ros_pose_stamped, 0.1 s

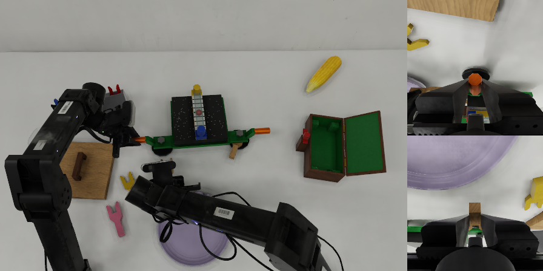R 275 98 55, 61 10 -78, -13 99 2, 16. L 404 200 56, 0 -57 -82, 99 9 -6, 18. Camera -18 -20 885, 47 2 -88, 1 -100 -2
right_pose: {position: {x: 0.2751, y: 0.0985, z: 0.0548}, orientation: {x: -0.060, y: 0.942, z: 0.031, w: 0.328}}
right_gripper: {position: 0.0157}
left_pose: {position: {x: 0.4044, y: 0.1995, z: 0.0564}, orientation: {x: 0.638, y: 0.709, z: -0.222, w: 0.201}}
left_gripper: {position: 0.0182}

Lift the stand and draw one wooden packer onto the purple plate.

right_pose: {position: {x: 0.2286, y: 0.0611, z: 0.0666}, orientation: {x: -0.064, y: 0.938, z: 0.032, w: 0.340}}
right_gripper: {position: 0.0000}
left_pose: {position: {x: 0.4050, y: 0.1991, z: 0.0613}, orientation: {x: 0.635, y: 0.708, z: -0.224, w: 0.211}}
left_gripper: {position: 0.0000}
